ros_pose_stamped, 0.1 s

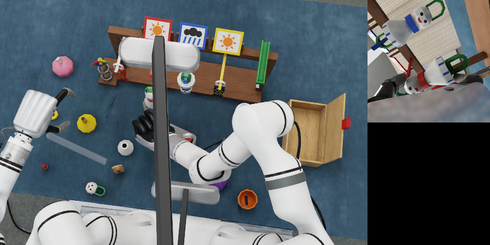R 362 122 193, 99 16 2, -6 48 -88, 80, tips -4 76 142, -13 145 153, -14 79 81, -30 80 71, -46 83 61. L 298 327 240, 33 -59 -73, 87 -11 48, 63, tips 3 79 136, 19 136 150, 18 80 81, 34 81 71, 54 79 71. Camera -4 -1 1354, 26 3 -97, 11 -99 0
right_pose: {position: {x: 0.3621, y: 0.1218, z: 0.1926}, orientation: {x: -0.405, y: 0.572, z: -0.313, w: 0.640}}
right_gripper: {position: 0.0801}
right_thumb: {thumb_x: -0.0043, thumb_y: 0.0757, thumb_z: 0.1423}
right_index: {index_x: -0.0127, index_y: 0.1447, index_z: 0.1530}
right_middle: {middle_x: -0.0139, middle_y: 0.0792, middle_z: 0.0809}
right_ring: {ring_x: -0.0304, ring_y: 0.0798, ring_z: 0.0707}
right_little: {little_x: -0.0459, little_y: 0.0830, little_z: 0.0612}
left_pose: {position: {x: 0.2976, y: 0.3271, z: 0.2397}, orientation: {x: 0.744, y: 0.559, z: -0.049, w: 0.362}}
left_gripper: {position: 0.0629}
left_thumb: {thumb_x: 0.0029, thumb_y: 0.0785, thumb_z: 0.1363}
left_index: {index_x: 0.0187, index_y: 0.1356, index_z: 0.1502}
left_middle: {middle_x: 0.0179, middle_y: 0.0798, middle_z: 0.0815}
left_ring: {ring_x: 0.0335, ring_y: 0.0808, ring_z: 0.0706}
left_little: {little_x: 0.0544, little_y: 0.0791, little_z: 0.0708}

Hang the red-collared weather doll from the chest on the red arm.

right_pose: {position: {x: 0.3632, y: 0.1308, z: 0.1937}, orientation: {x: -0.418, y: 0.550, z: -0.316, w: 0.650}}
right_gripper: {position: 0.0357}
right_thumb: {thumb_x: -0.0044, thumb_y: 0.0753, thumb_z: 0.1425}
right_index: {index_x: -0.0127, index_y: 0.1448, index_z: 0.1530}
left_pose: {position: {x: 0.2978, y: 0.3268, z: 0.2398}, orientation: {x: 0.744, y: 0.559, z: -0.049, w: 0.362}}
left_gripper: {position: 0.0606}
left_thumb: {thumb_x: 0.0029, thumb_y: 0.0786, thumb_z: 0.1362}
left_index: {index_x: 0.0186, index_y: 0.1358, index_z: 0.1502}
